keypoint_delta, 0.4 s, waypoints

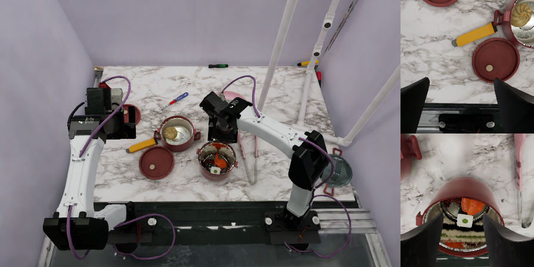R 87 845 444, -2 95 31, 100 5 -8, 55. L -265 747 424, -2 82 57, 100 0 3, 86. Camera 972, 1 87 49, 100 -1 0

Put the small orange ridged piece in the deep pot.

R574549616442432563445470583 L500500500
